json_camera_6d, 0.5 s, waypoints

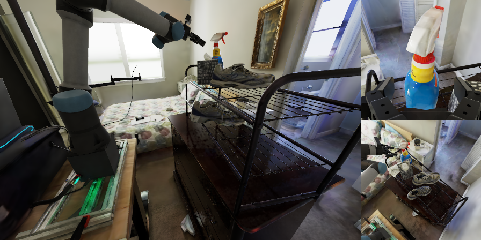R 145 -480 780, 89 45 12, -10 43 -90, 75. Camera 442, -5 -90 -43
{"arm": {"position": [0.145, -0.480, 0.780], "rotation": [0.454, -0.781, -0.429, -0.101, 0.433, -0.895], "gripper": 0.075}}

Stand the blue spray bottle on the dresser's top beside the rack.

{"arm": {"position": [0.171, -0.466, 0.785], "rotation": [0.455, -0.780, -0.429, -0.101, 0.434, -0.895], "gripper": 0.075}}
